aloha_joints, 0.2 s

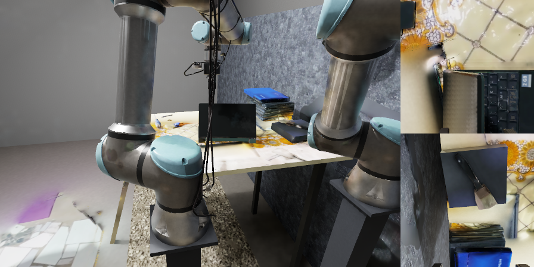R joints 45 -127 110 -96 -70 -40, 377 -361 426, 50 0 -87, 1 100 1, 65. L joints 56 -73 90 -97 -94 70, 520 89 182, -18 5 -98, 96 -23 -19, 50. Camera -443 336 462, 89 -18 -41, -20 -98 0
[0.975, -1.273, 1.572, -1.689, -1.635, 1.216, 0.57, 0.780, -2.214, 1.926, -1.668, -1.214, -0.706, 0.75]

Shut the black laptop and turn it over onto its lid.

[0.969, -1.288, 1.646, -1.749, -1.638, 1.201, 0.58, 0.780, -2.213, 1.923, -1.667, -1.214, -0.706, 0.75]
